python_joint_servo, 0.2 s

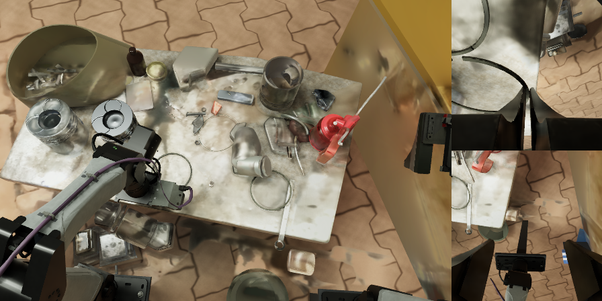R joints -10 86 109 -88 -6 -9, 274 -344 305, 44 4 -90, 2 -100 -3, 87. L joints -17 89 52 -55 0 81, 233 276 48, -4 1 -100, -99 13 4, 4. Camera 45 36 888, 36 1 -93, 7 -100 2
right.servo_j([-0.178, 1.498, 1.903, -1.532, -0.111, -0.162])
right.gripper.move(0.087)
left.servo_j([-0.291, 1.551, 0.913, -0.968, 0.001, 1.407])
left.gripper.move(0.004)

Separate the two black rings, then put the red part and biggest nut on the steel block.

left.servo_j([-0.166, 1.462, 0.820, -0.939, -0.006, 1.527])
left.gripper.move(0.000)
